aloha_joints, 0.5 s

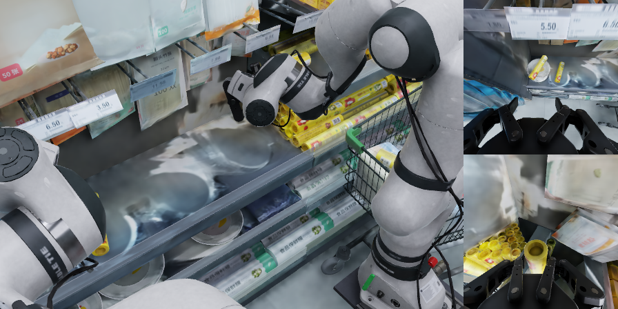R joints 2 2 0 -139 -114 134 32, 608 -402 269, 70 -62 -36, 48 3 88, 46. L joints 9 -64 3 -163 -3 128 10, 353 361 412, 51 1 -86, 2 -100 -1, 89. Camera -264 384 1052, 58 -45 -68, -61 -79 0
[0.156, -1.124, 0.051, -2.838, -0.046, 2.241, 0.177, 0.99, 0.039, 0.039, 0.009, -2.426, -1.995, 2.338, 0.562, 0.51]

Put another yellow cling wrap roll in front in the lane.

[0.156, -1.124, 0.051, -2.838, -0.046, 2.241, 0.177, 0.99, -0.045, 0.062, -0.074, -2.415, -2.249, 2.413, 0.767, 0.06]
